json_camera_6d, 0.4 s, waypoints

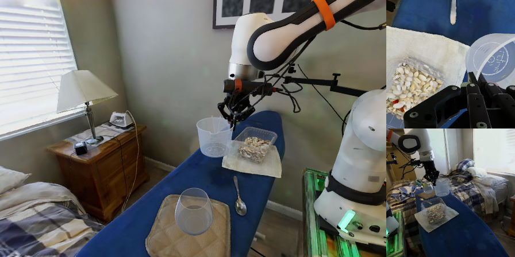R 142 -5 672, -6 89 45, -100 -9 5, 6. Camera 438, 0 -91 -41
{"arm": {"position": [0.142, -0.005, 0.672], "rotation": [-0.079, 0.445, -0.892, -0.995, -0.086, 0.045], "gripper": 0.006}}

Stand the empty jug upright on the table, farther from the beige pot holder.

{"arm": {"position": [0.180, -0.062, 0.794], "rotation": [-0.081, 0.438, -0.895, -0.995, -0.093, 0.044], "gripper": 0.000}}
